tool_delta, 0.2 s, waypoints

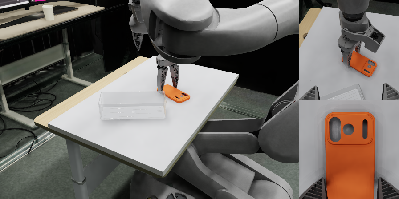R 80 609 1151, -1 100 0, -77 0 -63, 79. L 14 353 967, 16 82 55, 96 0 -27, 97. Camera 630, 0 50 86, 100 0 0

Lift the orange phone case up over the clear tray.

R502498501500500500481 L500500501500501499502
